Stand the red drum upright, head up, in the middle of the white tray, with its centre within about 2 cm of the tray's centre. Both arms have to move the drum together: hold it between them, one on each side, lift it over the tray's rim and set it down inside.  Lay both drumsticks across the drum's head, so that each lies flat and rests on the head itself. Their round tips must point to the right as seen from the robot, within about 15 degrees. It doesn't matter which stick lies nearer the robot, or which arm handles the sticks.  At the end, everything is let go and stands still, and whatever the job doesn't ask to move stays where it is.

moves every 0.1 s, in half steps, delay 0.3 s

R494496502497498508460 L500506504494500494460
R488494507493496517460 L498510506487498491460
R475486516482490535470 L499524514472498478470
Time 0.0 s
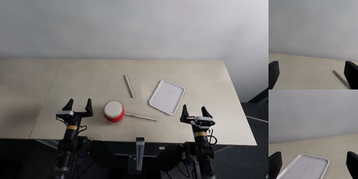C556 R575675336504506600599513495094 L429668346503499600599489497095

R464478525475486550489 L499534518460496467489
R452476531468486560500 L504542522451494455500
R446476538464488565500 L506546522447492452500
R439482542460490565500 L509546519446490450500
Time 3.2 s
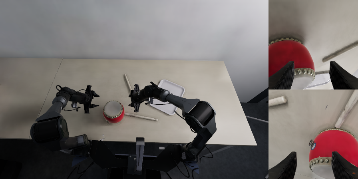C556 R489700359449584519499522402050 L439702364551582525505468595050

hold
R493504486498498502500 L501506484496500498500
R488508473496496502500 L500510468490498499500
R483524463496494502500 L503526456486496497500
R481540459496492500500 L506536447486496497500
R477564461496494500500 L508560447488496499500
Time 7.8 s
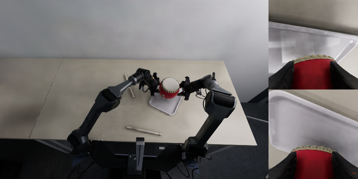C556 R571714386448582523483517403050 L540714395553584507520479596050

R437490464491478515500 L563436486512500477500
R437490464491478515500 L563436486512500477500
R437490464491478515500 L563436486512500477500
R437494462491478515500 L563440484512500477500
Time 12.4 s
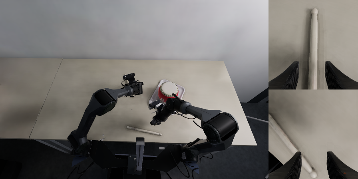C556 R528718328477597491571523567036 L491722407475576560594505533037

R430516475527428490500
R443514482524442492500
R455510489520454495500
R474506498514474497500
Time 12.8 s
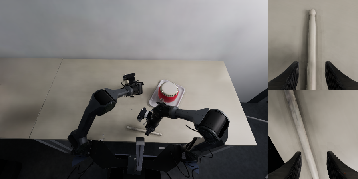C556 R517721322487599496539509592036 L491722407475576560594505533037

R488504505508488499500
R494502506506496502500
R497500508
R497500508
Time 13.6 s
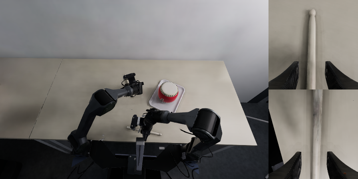C556 R512723321490599502520500598036 L491722407475576560594505533037

hold
hold
hold
R502512498 L498510502
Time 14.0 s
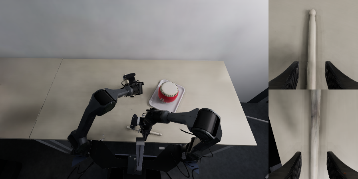C556 R512723321489599503520500598036 L491722407475576560594505533037

R500520500500502498500 L496520504
R500536500 L497536508
R502548502498504498500 L495550508
R502548500 L492554507
R502544498 L494550504
R500532496 L496536502
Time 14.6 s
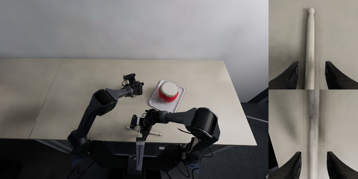C556 R511727322490599503521499598036 L491726408476576560594504532037

R500522496 L496524500
R500520496 L496514500
R500520498 L496514498
R502520498498504500470 L496514498498502502470
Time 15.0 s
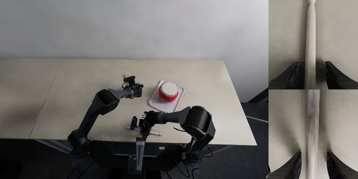C556 R512731322490599503520499598036 L491731408476576561594504533037

R502520498498504500470 L496514498496502502470
R504518498498504500483 L496514498496500502484
R504516500500504500493 L498514496496500502494
R504518500500504500493 L498512496498500500494
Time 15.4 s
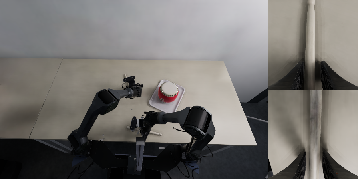C556 R511731321490599503520499598014 L491731408476575561595504532014

R506518500500502500493 L498512496498500500494
R504500500 L498496496
R504484500 L496478496
R504452500 L496446496
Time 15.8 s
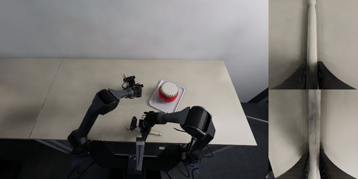C556 R511731321490599503520499598014 L491731408476575561595504532014

R506420500 L498412498
R504416500 L498404500
R502428502 L498404506
R504456502 L498428506
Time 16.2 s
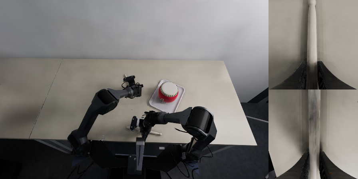C556 R511726321489599503521499598014 L491729407476577559595505531014

R502476502 L496450504
R502486502 L496462504
R500490504 L498466506
R500490504 L498464506
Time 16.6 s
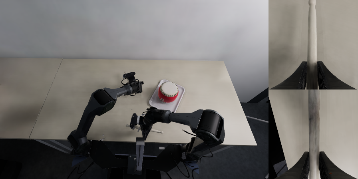C556 R512718321490599502520500598014 L491721407476577559595506531014

R500488504 L498464506
R498490504 L498470504
R500494502 L500480504
L500492502
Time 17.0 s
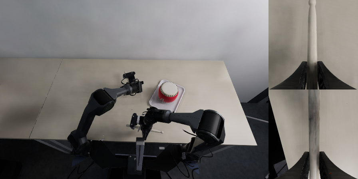C556 R511718321490599503521500598014 L491719408476577559595505532014

hold
hold
hold
L514496497500510504490
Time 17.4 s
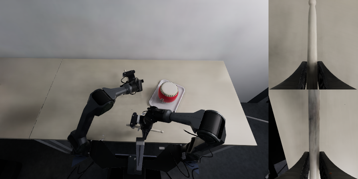C556 R511717321490599503521500598014 L491717408476576560595504532014

L526490496502522506490
L552480492507544510490
L579472488511562513490
L599470483513576515490
L605470481513580517490
L603470479511580517490
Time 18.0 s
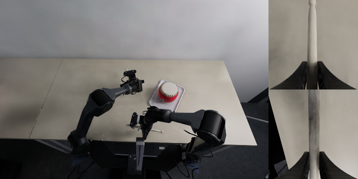C556 R511717321490599503521500598014 L495714407482574565598509518014

L601470479511580517490
L601472479511580517490
L603472477511580517490
L604472475511580517490
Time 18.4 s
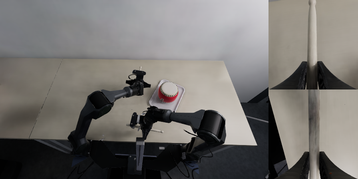C556 R511717321490599503521500598014 L511708404505568573596518477014

L606466473511580513490
L606464473513580511490
L601466475511574511490
L573476485509554507490
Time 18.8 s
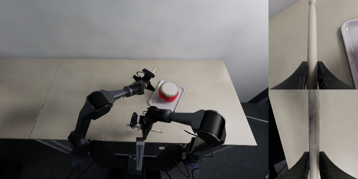C556 R511717321490599503521500598014 L525705399528567569574530441014

L567484487507550508490
L549496491504536504490
L561490488507546508490
L573486485507556510490
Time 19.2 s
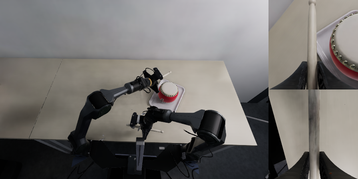C556 R511717321490599503521500598014 L537699395547566559547538420014

L585480482511568513490
L575498481509562511490
L561518482507550510490
L535546490500528506490
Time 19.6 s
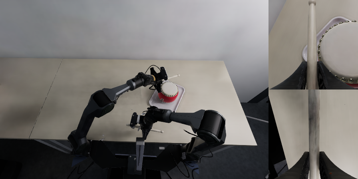C556 R511717321490599503521500598014 L547696393559567546519544412014

L516562495498512502490
L506556502
L504544504
L505528508
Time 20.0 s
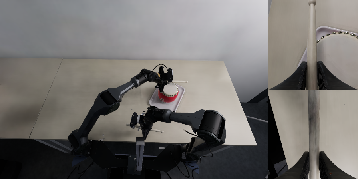C556 R511717321490599503521500598014 L553699389564569533496546412014

L505518508
L505512508500496498514
L505512508500496498513
L504510506500496498510
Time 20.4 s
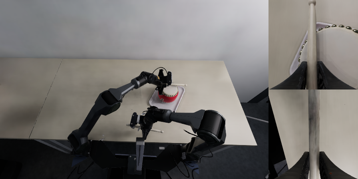C556 R511717321490599503521500598014 L553704389564569532495546411014

L502510506
L502508506
L502508502
L502498496
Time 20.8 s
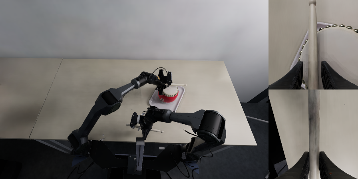C556 R511717321490599503521500598014 L554704390565569533496547412026

L499488492
L499462490
L497434488500500500500
L499424488
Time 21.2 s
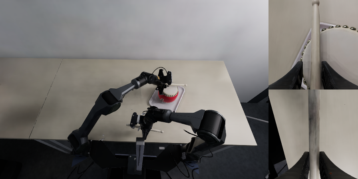C556 R511717321490599503521500598014 L554704390565568534498546411026

L501422490
L501444490
L499468488
L499482490
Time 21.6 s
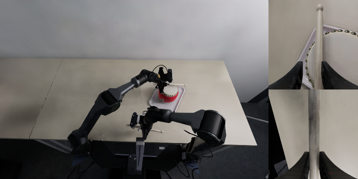C556 R511717321490599503521500598014 L554696390564568535499546411026

L499484490
L499484490
L501484490
L501484492
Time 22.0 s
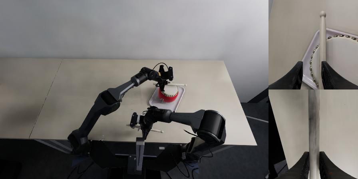C556 R511717321490599503521500598014 L554695390564568535499546411026

L502488494
L500492498
hold
hold
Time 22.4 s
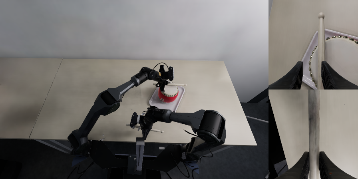C556 R511717321490599503521500598014 L554693389564569534498546411026

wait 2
L480500495
L457500491
L415498482500498502500
L382496480
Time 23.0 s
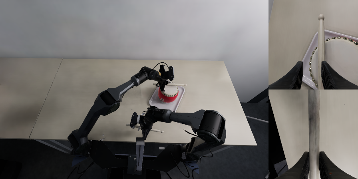C556 R511717321490599503521500598014 L553692388564569534498545411026

L360494480500494502500
L352492480502494502500
L352494476500494502500
L352496474500494502500
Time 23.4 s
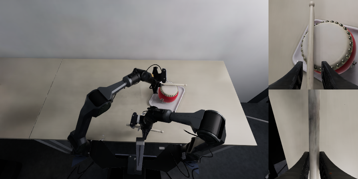C556 R511717321490599503521500598014 L536692383562571532497544410026

L352498472500494504500
L350498472498494504500
R513492519 L349500468496494504500
R527484538504498500490 L349504464494496506500
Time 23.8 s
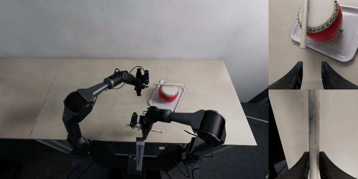C556 R511717321490599503521500598014 L511689378560572534498544410026

R553468574508494497490 L353506460494498506500
R571454601510490499490 L355506460494500506500
R585446620512486499490 L385506464494500504500
R589442624514484499490 L414508470
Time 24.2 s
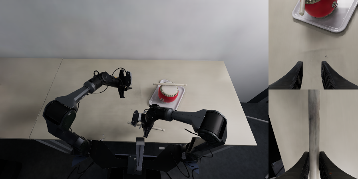C556 R516715327490599504522498598014 L486687374556574537501544410026

R589442624514484497490 L456510479
R589442624514484497490 L481510485
R589444626512484497490 L497510490
R591450624510484497490 L500508494
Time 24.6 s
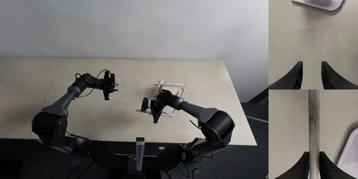C556 R530706347490599510517492598014 L468687370554576537501543410026

R589458620508484497490 L502508494
R584460616508486497490 L502508494
R560492588506488500490 L502508494
R538522561502492500490 L500506496
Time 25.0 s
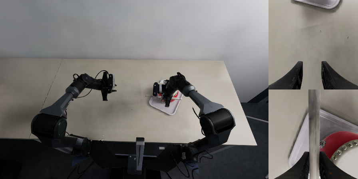C556 R546695369490598518509483598014 L468687370554576536501543410026

R514550529 L500506498
R501560518
R495552512
R494546506
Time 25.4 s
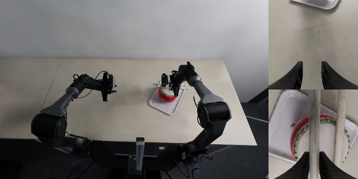C556 R555696380491598518504482598014 L468687369555576535501542409026

R494532504
R494522504
R494516504500500504514
R494514502500500504513
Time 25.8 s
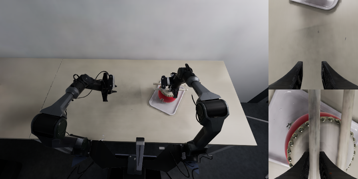C556 R555702381491598519504481598014 L468687369555576535501542409026

R496512502498500502510
R496512502
R496510502
R496508502
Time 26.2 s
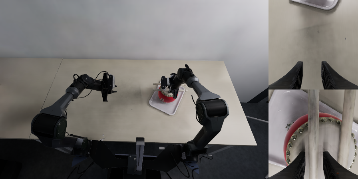C556 R555702381490598520504481598025 L468688369555576535501541409026

R496494500
R498480496
R502448494502500502500
R505416490504500502500
R540412471508502499500
R573420455510504497500
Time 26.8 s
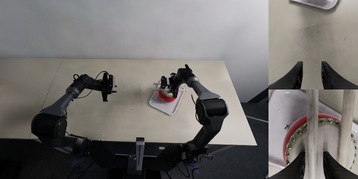C556 R555702382490598519504481598025 L468688369555576535501541409026

R608444436510504495500
R623464423508502493500
R629474417508500493500
R629474417508500493500
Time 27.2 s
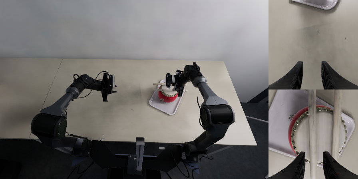C556 R565690377491597524506476597025 L468688369555576535501541409026

R603478429508500495500
R578480442506498496500
R538486463
R512488477
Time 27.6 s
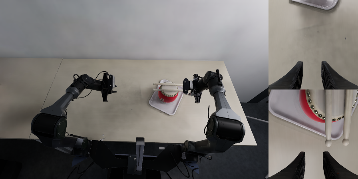C556 R587687365494596529508471596025 L468688369555576535501541409026

R499492486
R497492488
R497492488
R497492488
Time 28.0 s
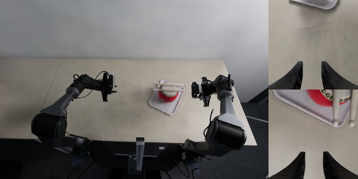C556 R592686362495595531506470595025 L468688369555576535501541409026

R497492490
R498496494
R498498496
hold
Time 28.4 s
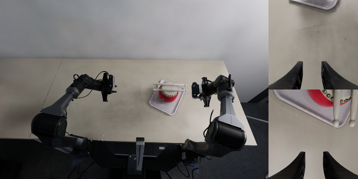C556 R592685361495595530506470595025 L468688369555576535501541409026

hold
hold
hold
hold
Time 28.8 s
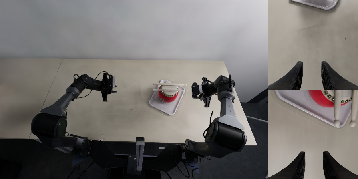C556 R591685361495595530506470595025 L468688369555576535501541409026

hold
hold
hold
hold
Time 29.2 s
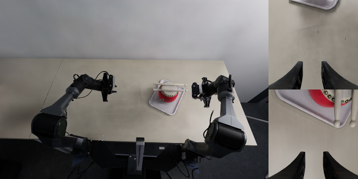C556 R591685361495595530506470595025 L468688369555576535501541409026

hold
hold
hold
hold
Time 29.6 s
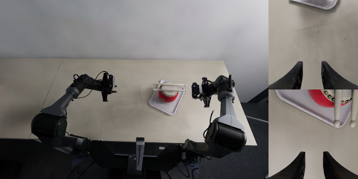C556 R591685361495595530506470595025 L468688369555576535501541409026

hold
hold
hold
hold
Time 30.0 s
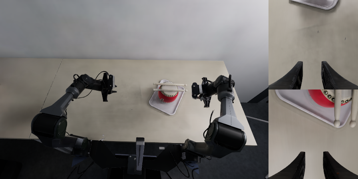C556 R591685361495595530506470595025 L468688369555576535501541409026

done
